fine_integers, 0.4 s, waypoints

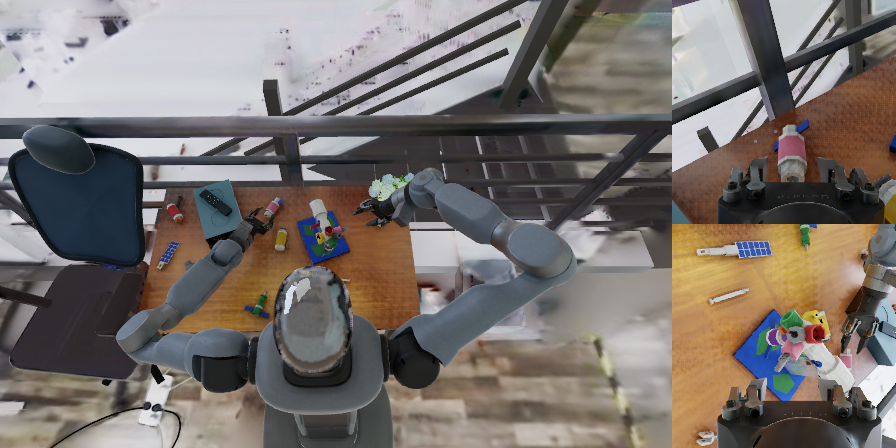R 469 -130 253, 17 55 -82, 37 73 57, 56. L 626 216 41, 81 -33 -48, -48 -84 -24, 55. Camera -157 -35 1370, 48 -1 -88, -2 -100 0
46919,-12999,25286,6437,28758,9305,5587,62577,21600,4068,25151,-8682,15692,5501

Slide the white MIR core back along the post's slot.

48838,-7280,24648,958,29460,5392,5642,62554,21637,4042,25151,-8682,15692,5644
